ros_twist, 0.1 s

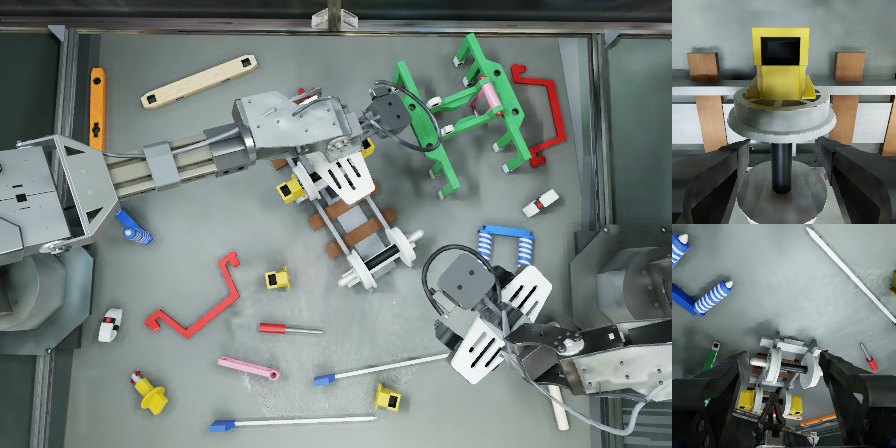R -20 -171 121, 26 31 -91, -76 65 1, 67. L 176 9 54, -1 0 -100, -85 -53 0, 43. Camera -4 0 845, 13 -1 -99, 1 -100 1

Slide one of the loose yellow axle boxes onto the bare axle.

right_twist: {linear: {x: 0.001, y: 0.000, z: 0.064}, angular: {x: 0.00, y: 0.00, z: 0.00}}
right_gripper: {position: 0.067}
left_twist: {linear: {x: 0.006, y: -0.015, z: 0.081}, angular: {x: -0.07, y: -0.06, z: -0.01}}
left_gripper: {position: 0.044}
